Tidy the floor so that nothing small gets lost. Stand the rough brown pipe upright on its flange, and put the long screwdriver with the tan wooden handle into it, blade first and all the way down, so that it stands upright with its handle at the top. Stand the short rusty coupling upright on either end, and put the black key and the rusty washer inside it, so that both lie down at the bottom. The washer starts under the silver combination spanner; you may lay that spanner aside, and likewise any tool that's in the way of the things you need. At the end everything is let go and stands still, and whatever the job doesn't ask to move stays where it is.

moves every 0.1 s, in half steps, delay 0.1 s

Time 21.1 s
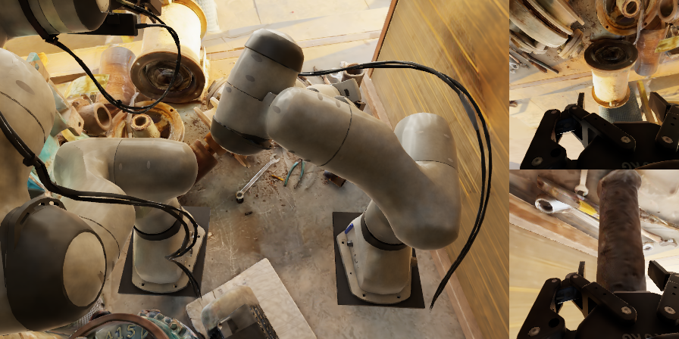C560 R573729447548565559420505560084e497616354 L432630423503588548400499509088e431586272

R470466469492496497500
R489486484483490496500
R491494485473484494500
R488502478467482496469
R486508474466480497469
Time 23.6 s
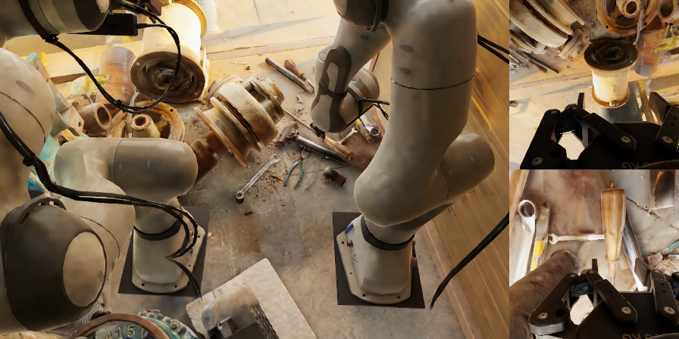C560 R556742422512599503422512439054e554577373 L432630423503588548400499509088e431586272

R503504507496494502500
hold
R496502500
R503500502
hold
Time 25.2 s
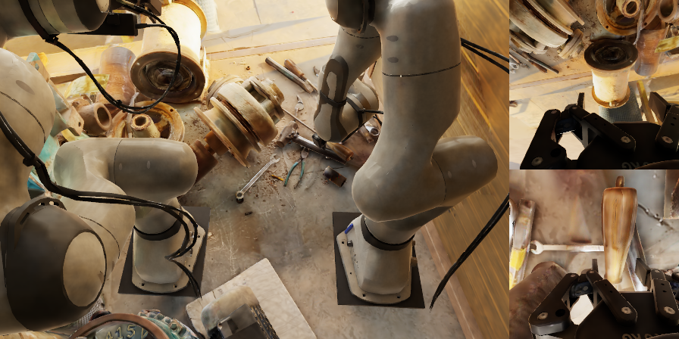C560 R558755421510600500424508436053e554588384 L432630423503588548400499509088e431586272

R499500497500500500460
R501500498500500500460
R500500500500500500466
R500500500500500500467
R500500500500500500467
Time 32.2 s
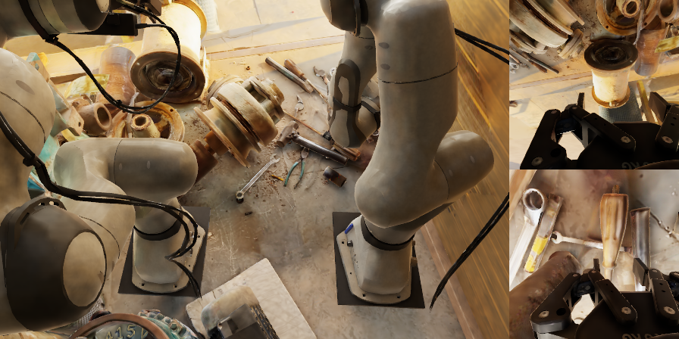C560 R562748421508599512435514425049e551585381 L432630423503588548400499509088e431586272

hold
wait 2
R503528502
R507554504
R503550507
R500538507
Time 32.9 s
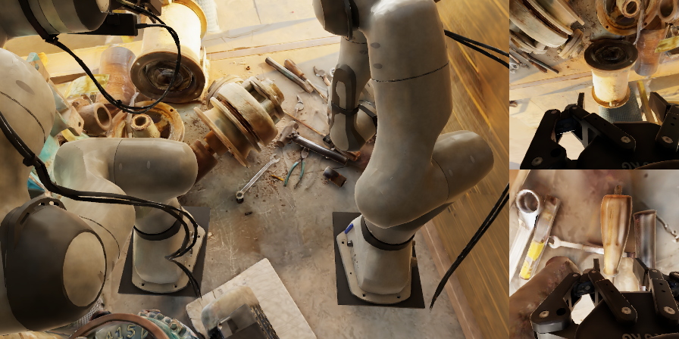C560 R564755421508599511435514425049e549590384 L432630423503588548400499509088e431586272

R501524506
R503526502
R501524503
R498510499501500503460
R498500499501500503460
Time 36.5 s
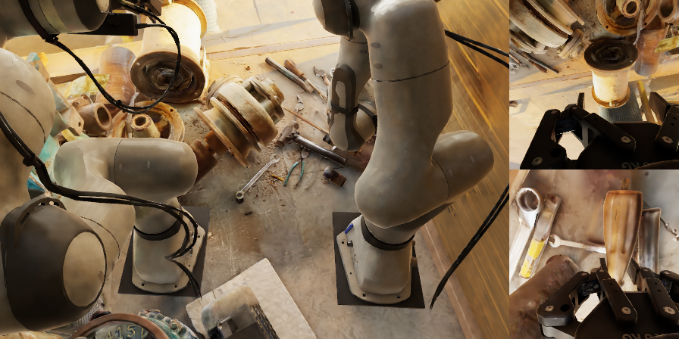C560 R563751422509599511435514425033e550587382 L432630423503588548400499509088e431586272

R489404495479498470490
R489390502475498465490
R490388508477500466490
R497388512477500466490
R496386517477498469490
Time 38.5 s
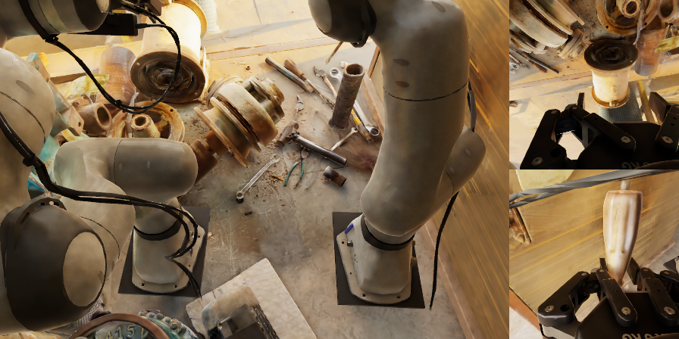C560 R572636443582534454449506414033e543577368 L432630423503588548400499509088e431586272

R509436527473504471490
R504472517477502476490
R499490509480502480490
R496500500489502488490
R496498500496500495490
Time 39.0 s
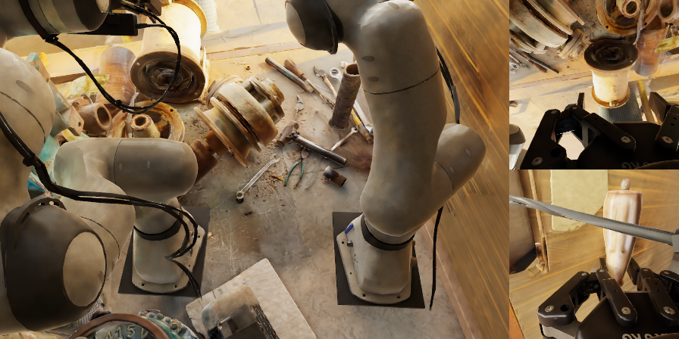C560 R574626447585506447447500415033e537588377 L432630423503588548400499509088e431586272

R496496500
R496496500
R496502500
R496504500
R496500500
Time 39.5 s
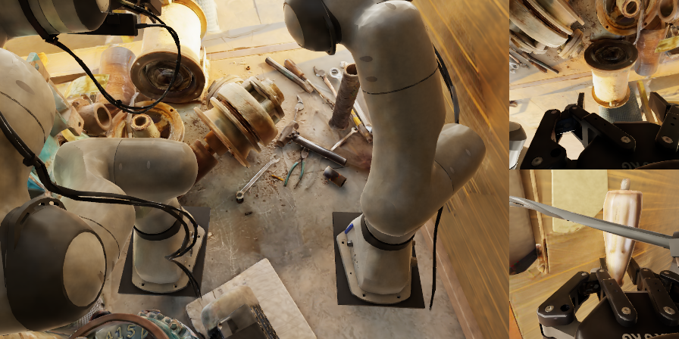C560 R574626448585505448448500415033e536588377 L432630423503588548400499509088e431586272

hold
hold
hold
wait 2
R499530497
R500560496
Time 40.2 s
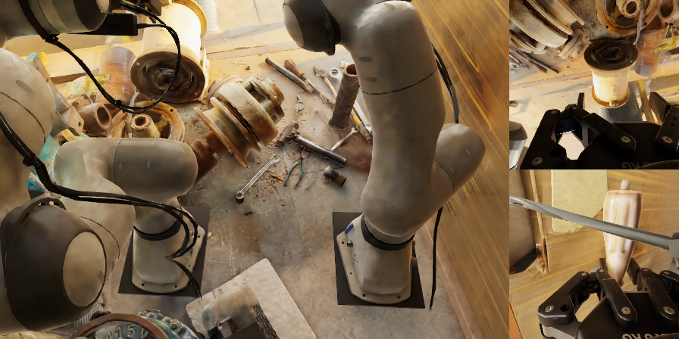C560 R574626447585505448447499415033e536589377 L432630423503588548400499509088e431586272

R501554498
R502550501
R499554502
R500576500
R502552501
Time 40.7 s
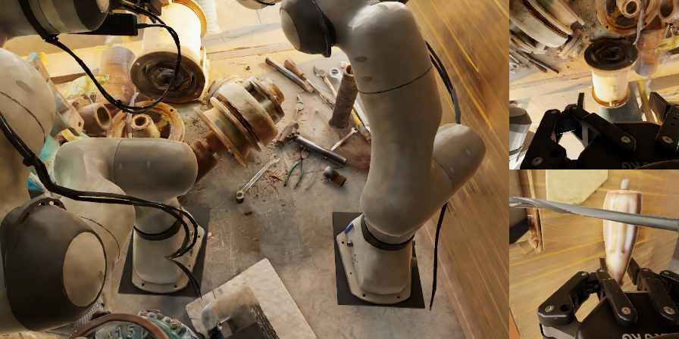C560 R573640447585505448447499415033e535592379 L432630423503588548400499509088e431586272

R501546503
R500550500
R500576500
R502552501
R501546503
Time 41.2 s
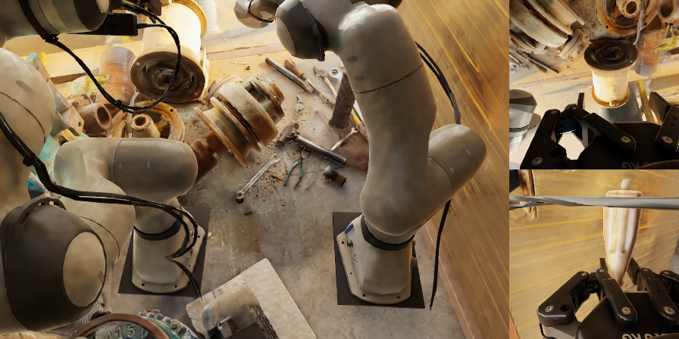C560 R574656447585504448448499415033e533598383 L432630423503588548400499509088e431586272

R499550502
R500576500
R502552501
R499546502
R499550502
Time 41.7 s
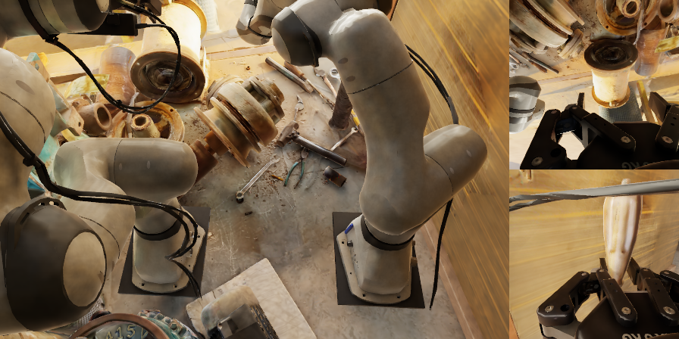C560 R574669447585504448448499415033e532605386 L432630423503588548400499509088e431586272

R501576498
R502554501
R499540502
R496532502
R500544500
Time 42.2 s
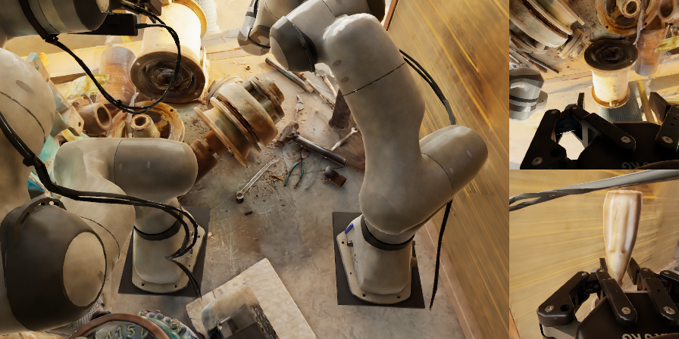C560 R574681447585505448448499415033e531611389 L432630423503588548400499509088e431586272

R502542501
R499530502
R499520502
R500518500
R500520500
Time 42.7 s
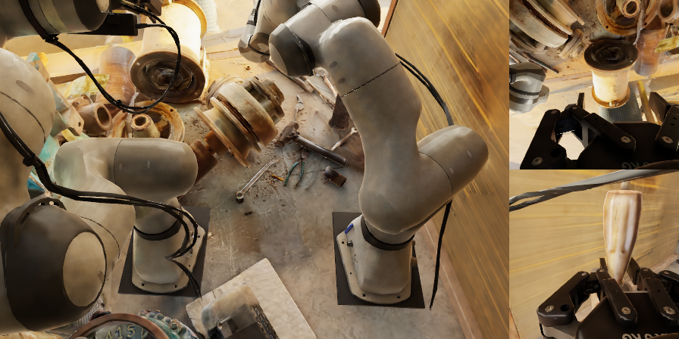C560 R574689447585505448448499415033e531616391 L432630423503588548400499509088e431586272

R500518500
R500514500
R500514500
R500514500
R500510500
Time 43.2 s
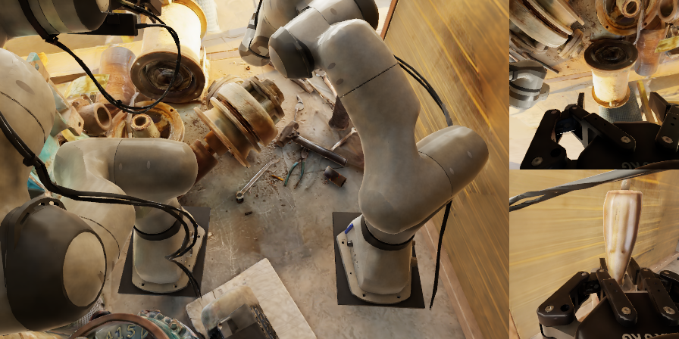C560 R574692447585505448448499415033e531618391 L432630423503588548400499509088e431586272

R500506500
hold
hold
hold
hold
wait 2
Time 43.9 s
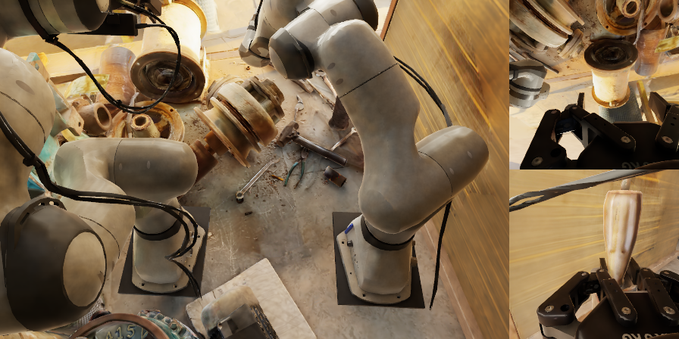C560 R574693447585505448448499415033e531619392 L432630423503588548400499509088e431586272

hold
hold
R500500500500500500539
R499500502500500500539
R497500501500500500539
R499500502500500500531
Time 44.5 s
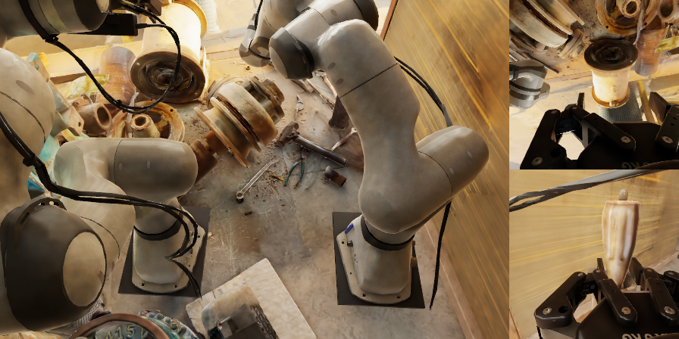C560 R574693447585505448448499415044e531619392 L432630423503588548400499509088e431586272

R477490514500500500523
R456478529500500500515
R448476529502502504506
R462486518505502508500
R469500499513504520475
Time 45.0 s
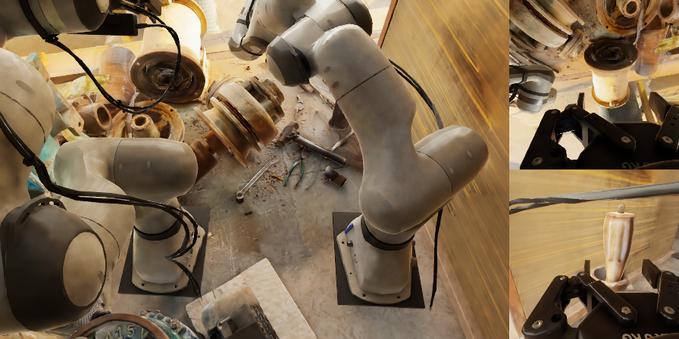C560 R566689451585507447447500415072e530621392 L432630423503588548400499509088e431586272

R460504489519504529475
R454514464523504534477
R462526447523504531486
R476544437519504526495
R482544436516504522500
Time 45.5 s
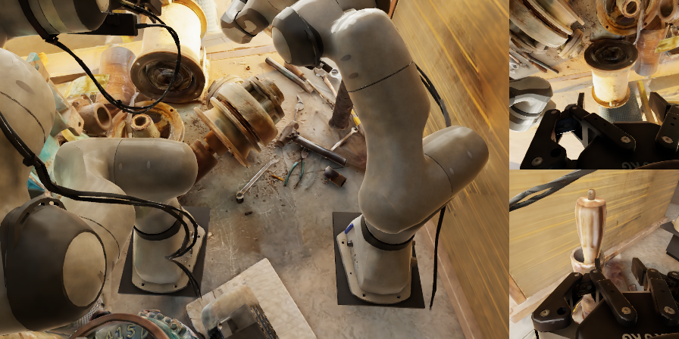C560 R556693445577537448444500417046e532605386 L432630423503588548400499509088e431586272

R483540444513504520500
R486542444513504520500
R489544443513504518500
R492548438513504518500
R495532459509502513500
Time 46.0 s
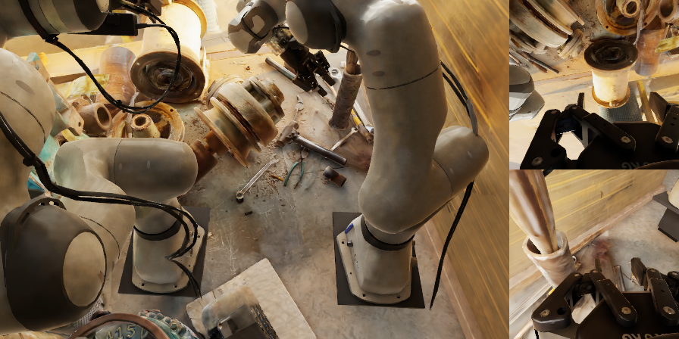C560 R552704430567555451441500419046e537589378 L432630423503588548400499509088e431586272

R498530463507502512500
R498538456509502513500
R496554440509502515500
R498534458507502512500
R500530467505504510500
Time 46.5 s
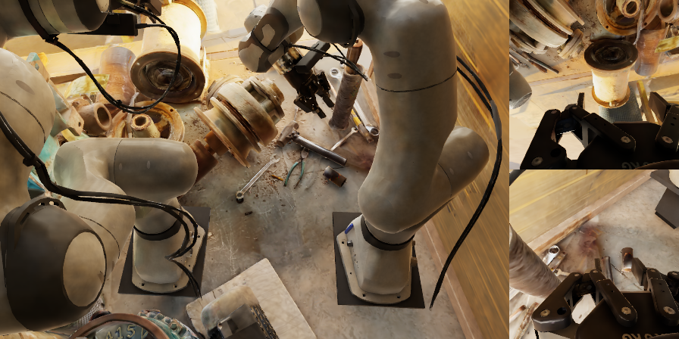C560 R551713419560565454440499420046e541582373 L432630423503588548400499509088e431586272

R501540461507504512500
R503556443507502514500
R501536461506502509500
R502532468505502508500
R502542463505502510500
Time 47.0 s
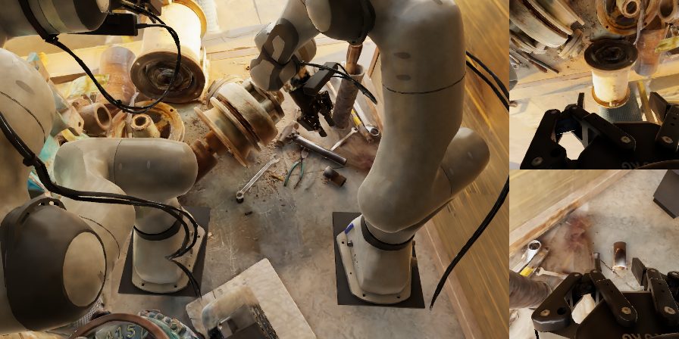C560 R552723409553572456438497421046e543579370 L432630423503588548400499509088e431586272

R506560447507502514500
R505538466506504509500
R506534473505504508500
R504540472505502508500
R508554462505502510500
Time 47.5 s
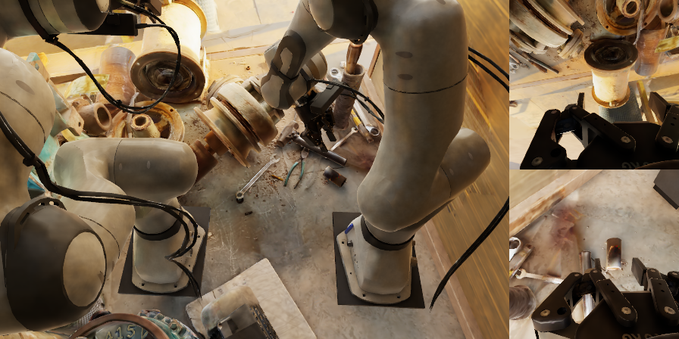C560 R553733400547578458437496422046e544579371 L432630423503588548400499509088e431586272

R508544469505502508500
R504520491
R503516492502500504500
R503522492
R505526489502502504500
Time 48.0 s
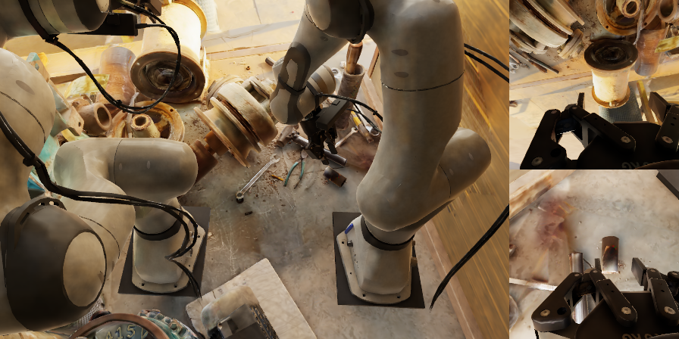C560 R554741395542581459437495423046e544580373 L432630423503588548400499509088e431586272

R504522493
R503514495502502504500
R502514494
R503516492502500504500
R503516495
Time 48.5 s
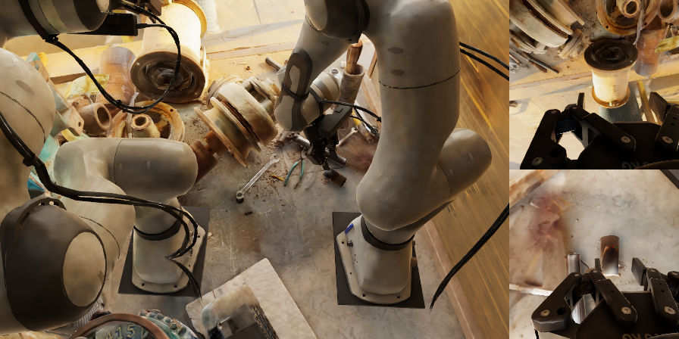C560 R555746393540582460436494423046e543582375 L432630423503588548400499509088e431586272

R503512495502500504500
R503506499
hold
hold
hold
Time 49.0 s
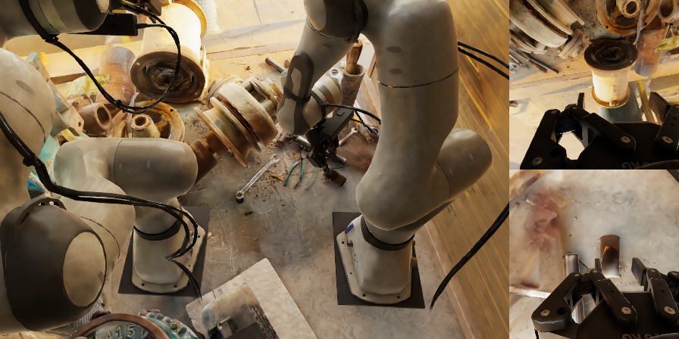C560 R556748392539583461436494423046e543584376 L432630423503588548400499509088e431586272

hold
R506524494501504498500
R510548488501506498500
R509546489
R507536497
R506522499
R506522494
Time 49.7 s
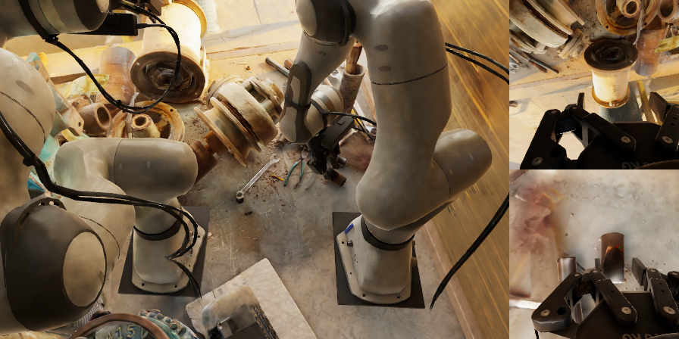C560 R557756390538583460434494425046e541589381 L432630423503588548400499509088e431586272

R505522496
R502508501501502498460
R502502501501502498460
R503500499498500499460
R503500499498500499461
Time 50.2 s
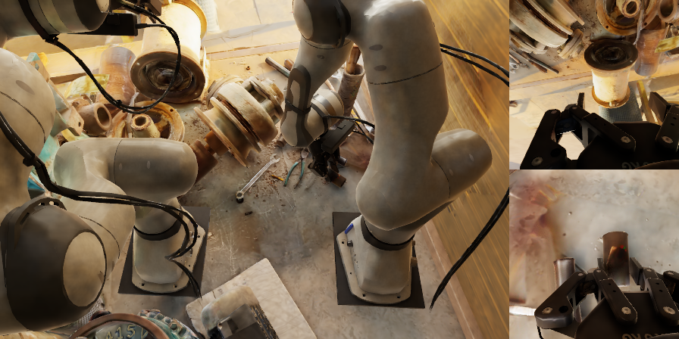C560 R558759390538583460434495425039e540592382 L432630423503588548400499509088e431586272

R503500499500500500460
R500500500500500500461
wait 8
R502488501
R502474501
R502458501
R500452500
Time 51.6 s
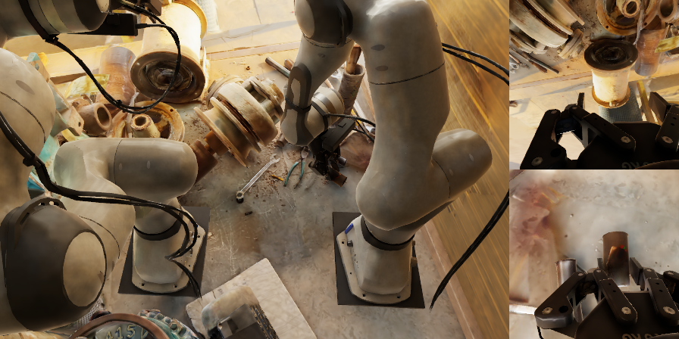C560 R558756390539583460434494425039e541590381 L432630423503588548400499509088e431586272

R501472498
R501492498
R501504498
hold
hold
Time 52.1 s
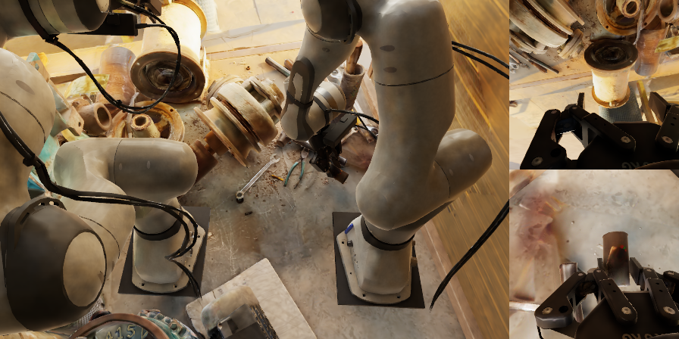C560 R558752390539583460434494425039e543586378 L432630423503588548400499509088e431586272

hold
hold
R502490501504504498490
R502482501509506497490
R498482499520512491490
R495488497527516487490
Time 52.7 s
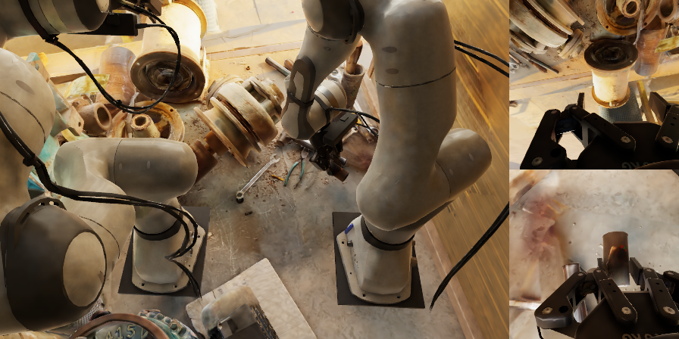C560 R558749390539584462431499428039e542584376 L432630423503588548400499509088e431586272

R493498496531518484490
R492500497532518487490
R491500499532518487490
R491500496532520487490
R486502496533520490490
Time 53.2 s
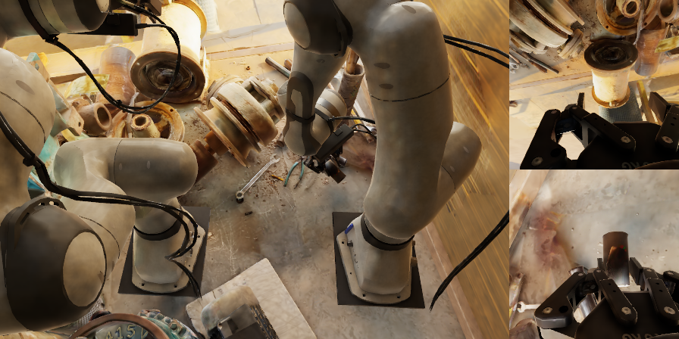C560 R556748390544587478421526445039e534582368 L432630423503588548400499509088e431586272

R486506496533518490490
R487506494533518493490
R485506498534520491490
R483504496535520494490
R486504496533518493490
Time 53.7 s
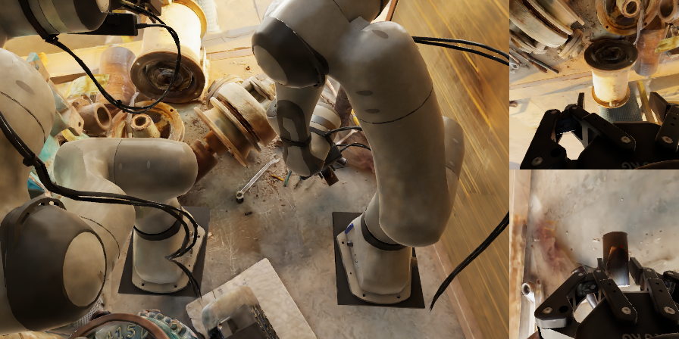C560 R552749388548588496415545471039e520584356 L432630423503588548400499509088e431586272

R484502495534518495490
R485500493535518497490
R484498495536518499490
R486498496536518499490
R485498498536518499490
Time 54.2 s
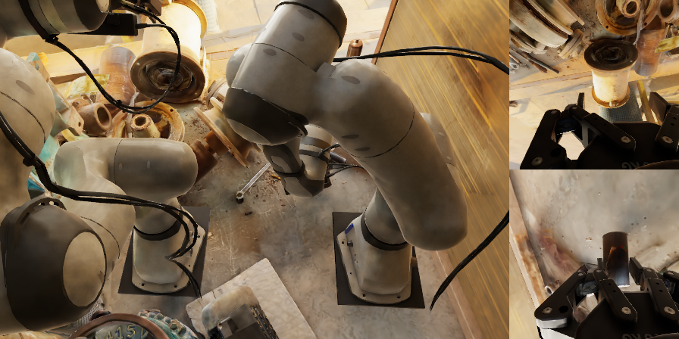C560 R547749387551585514414551502039e507590338 L432630423503588548400499509088e431586272

R487496499536516499490
R488494497535514501490
R489492495537514502490
R491492496537516505490
R489494498537514505490
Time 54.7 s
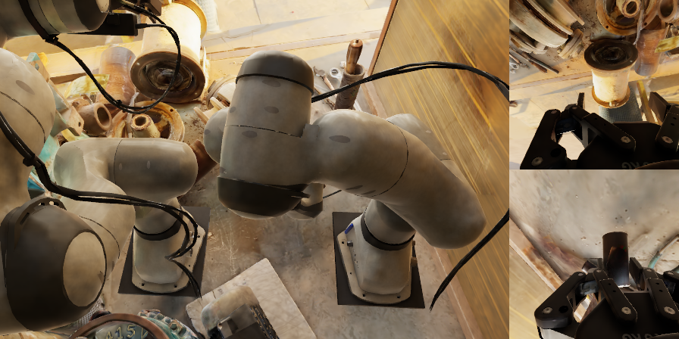C560 R543748385553578532416545531039e500598315 L432630423503588548400499509088e431586272

R494494498537514505490
R494494498537514505490
R494496498537512505490
R494498498536512507490
R497502501538512508490
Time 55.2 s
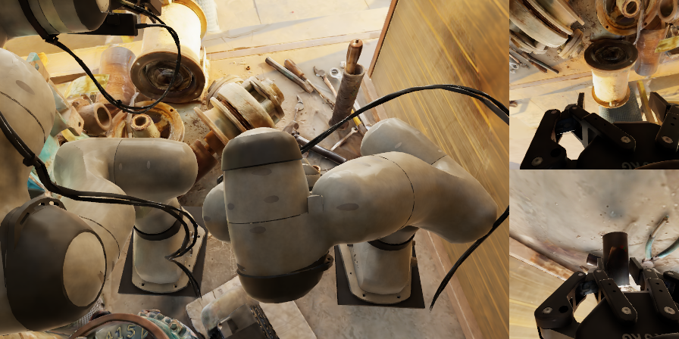C560 R541746385554568549420525554039e501608292 L432630423503588548400499509088e431586272

R497504501537512509490
R497508501533510507490
R499510502531508508490
R502514501518506505490
R503516502506500502490
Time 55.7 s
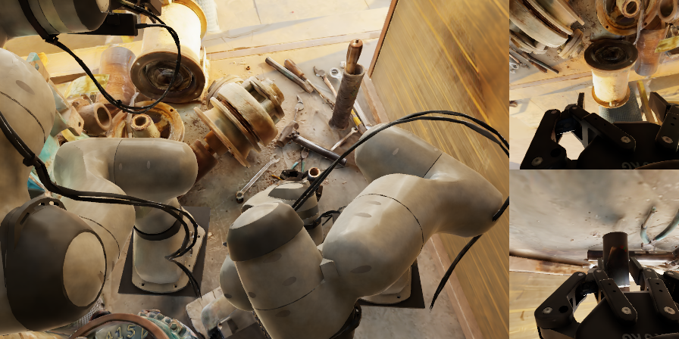C560 R540747384554556562424502565039e506621275 L432630423503588548400499509088e431586272

R503516502
R502514504
R502516504
R501516503
R502512501
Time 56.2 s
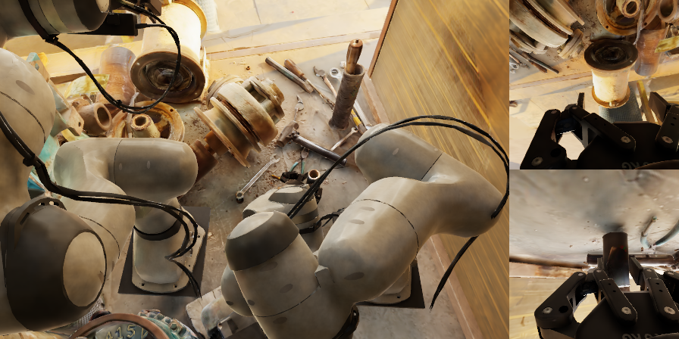C560 R540750384554556563424501565039e505625274 L432630423503588548400499509088e431586272

R503506502
hold
hold
hold
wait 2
R500500500502502501518
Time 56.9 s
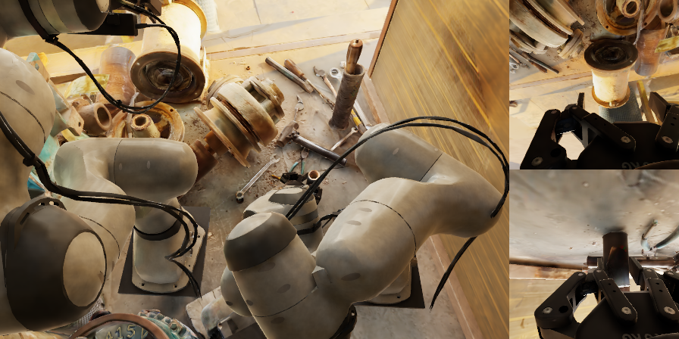C560 R541751385554555563424501565039e505626274 L432630423503588548400499509088e431586272

R498500499502502501518
R498498499501500498518
R498498499501500498513
R487478487500500500505
R476460475
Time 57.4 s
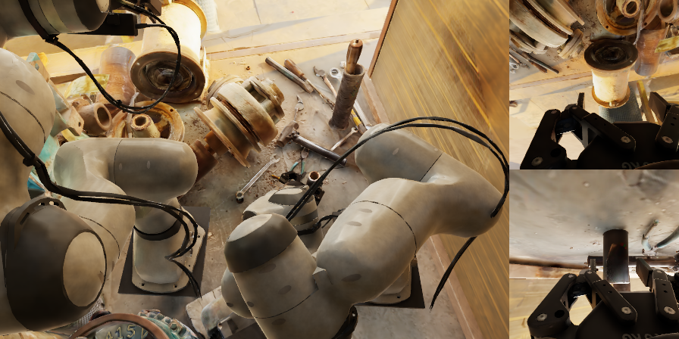C560 R540751384555555563424500565057e506625274 L432630423503588548400499509088e431586272

R473458468494500506500
R478470474490498512500
R477488488485496524474
R469494489480496532474
R459498483477496535476
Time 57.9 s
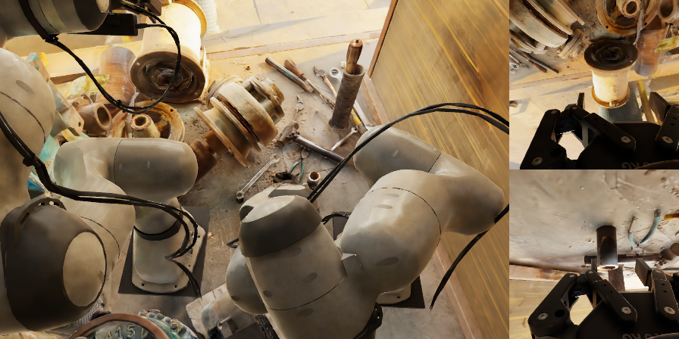C560 R533745379546566560423496564051e510611276 L432630423503588548400499509088e431586272

R455500485478496534485
R447504487478494534495
R440508486477494533500
R434508488477496528500
R429508492478498524500
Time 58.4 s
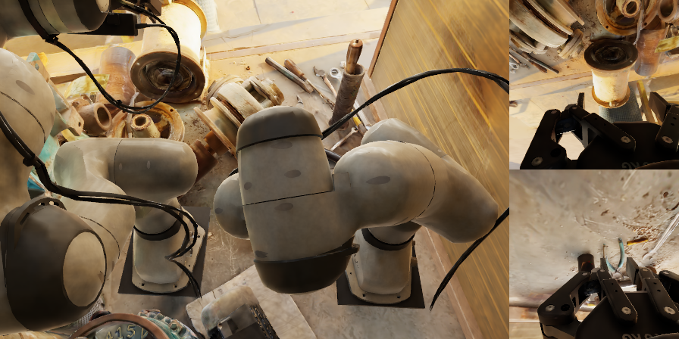C560 R519745375520586547423485562031e506596297 L432630423503588548400499509088e431586272

R439508492482498517500
R439506494484498511500
R435506498486500507500
R422506500484500506500
R451506499489500502500
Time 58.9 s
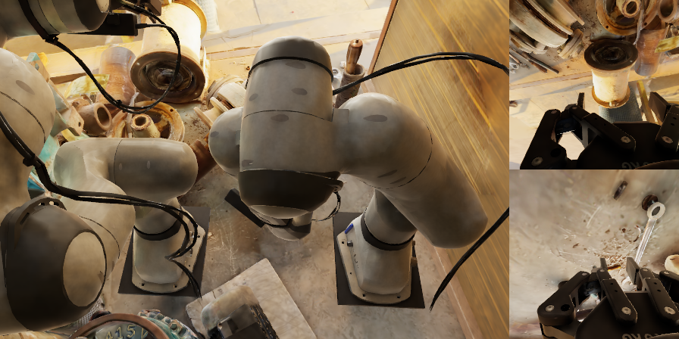C560 R502746374508594534424484563032e506588315 L432630423503588548400499509088e431586272

R459506505491502496500
R458506502493502493500
R447506504493502493500
R462504507494500494500
R473504504494500494500
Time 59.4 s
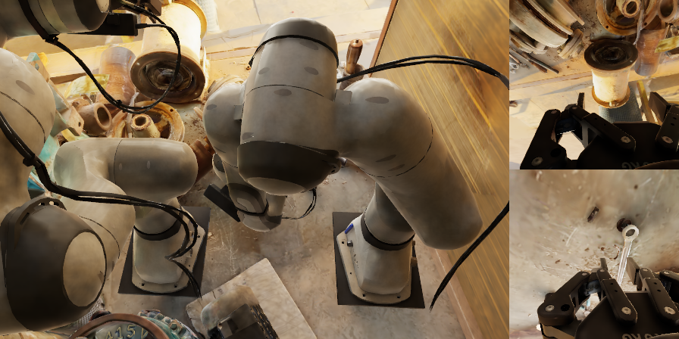C560 R491747376512596527424491564032e507586321 L432630423503588548400499509088e431586272

R476504504496502495500
R480506506498502496500
R488510507499500494500
R490512505
R487510506499502494500
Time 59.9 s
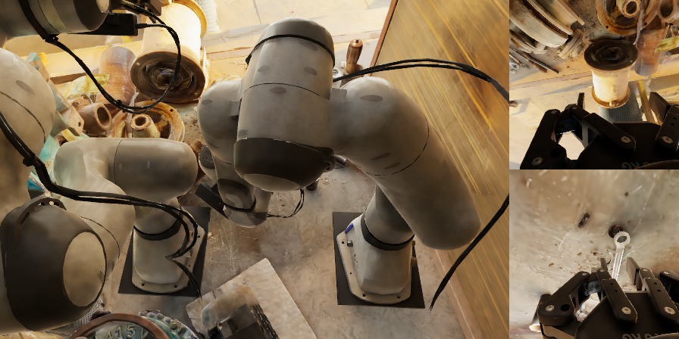C560 R487749377516596525424496564032e506587322 L432630423503588548400499509088e431586272

R488508507
R491506506499502497500
R493504503
hold
hold
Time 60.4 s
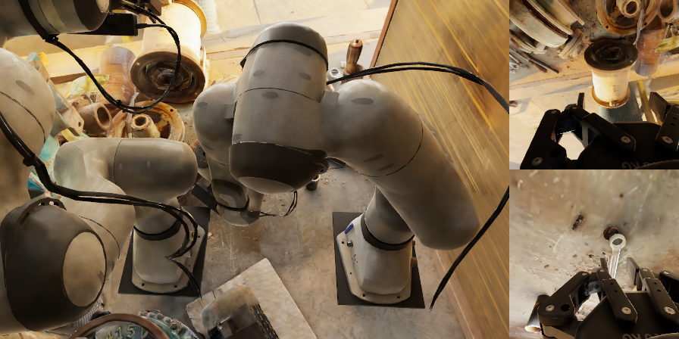C560 R485750378518595524424498565032e504590323 L432630423503588548400499509088e431586272

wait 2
R505522510
R509540520500500504500
R508546524
R505534518
R500522507
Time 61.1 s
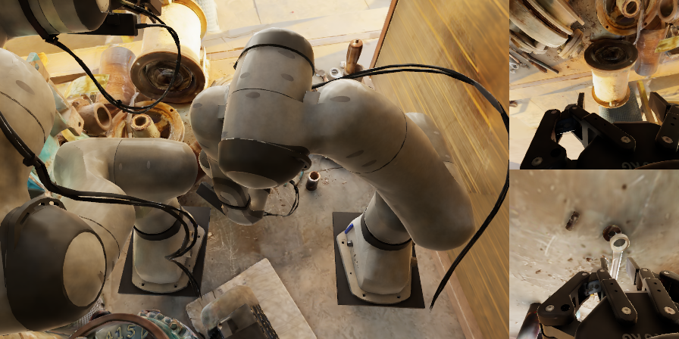C560 R487757381517596524424497565032e501595328 L432630423503588548400499509088e431586272

R498520506
R502518508
R501512510
R500504504499500502468
R499502502499500502468
